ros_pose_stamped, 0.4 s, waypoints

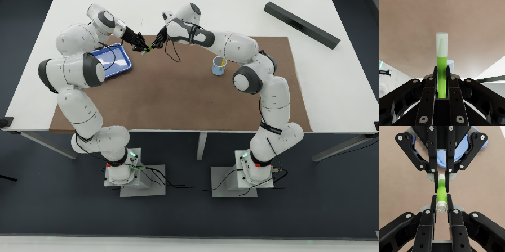R 591 209 233, 5 70 -71, 100 -8 -1, 17. L 594 250 201, -6 -71 -70, 100 -8 -1, 15. Camera -318 -5 1105, 41 0 -91, 0 -100 0
right_pose: {position: {x: 0.5906, y: 0.2087, z: 0.2328}, orientation: {x: -0.682, y: -0.625, z: -0.277, w: 0.259}}
right_gripper: {position: 0.0171}
left_pose: {position: {x: 0.5936, y: 0.2504, z: 0.2007}, orientation: {x: 0.677, y: 0.627, z: -0.284, w: 0.259}}
left_gripper: {position: 0.0153}

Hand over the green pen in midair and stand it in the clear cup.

right_gripper: {position: 0.0004}
left_pose: {position: {x: 0.5936, y: 0.2504, z: 0.2007}, orientation: {x: 0.678, y: 0.627, z: -0.283, w: 0.259}}
left_gripper: {position: 0.0421}
